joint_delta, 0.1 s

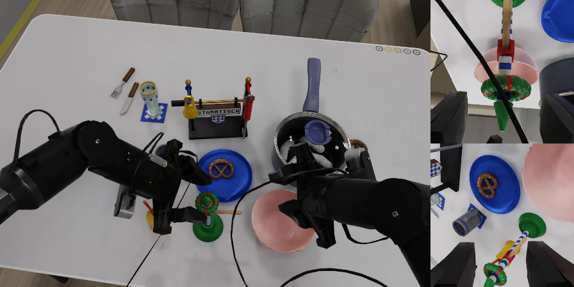R joints 16 83 -66 27 51 61, 323 -119 201, 34 47 -82, -74 -40 -54, 37. L joints -23 98 -73 -44 57 -98, 301 16 171, 5 -65 -76, 100 8 -1, 54. Camera 116 -37 698, 49 7 -87, 14 -99 0

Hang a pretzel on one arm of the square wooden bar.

R500500500500500500501 L526474476526551497501
